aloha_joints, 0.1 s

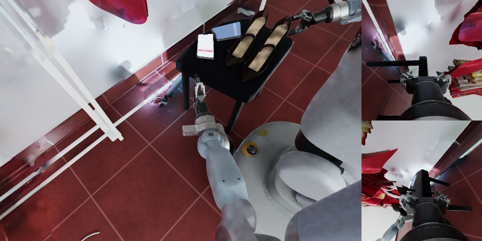R joints -78 28 14 42 91 -29 -76, 314 -557 427, 74 59 -33, -6 -42 -90, 104. L joints 51 -67 24 -71 -110 -2 30, 469 -64 401, 73 -68 -3, 0 -5 100, 104. Camera 164 375 1040, 33 -35 -88, -78 -62 -4
[0.885, -1.176, 0.420, -1.244, -1.921, -0.028, 0.518, 1.00, -1.354, 0.484, 0.249, 0.730, 1.590, -0.512, -1.323, 1.00]

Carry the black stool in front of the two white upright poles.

[0.870, -1.198, 0.422, -1.219, -1.922, -0.023, 0.517, 1.00, -1.319, 0.496, 0.237, 0.725, 1.571, -0.514, -1.317, 1.00]
